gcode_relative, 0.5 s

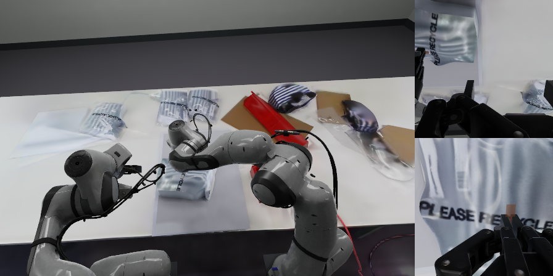R 484 141 153, 0 0 -100, -99 15 0, 8. L 350 361 384, 46 3 -89, 1 100 3, 89. Camera -113 36 1123, 64 -2 -77, -7 -100 -3

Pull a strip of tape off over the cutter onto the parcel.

T1 G91 G1 X1.9 Y1.0 Z-12.6 A0.0 B0.0 C0.0 S0.2
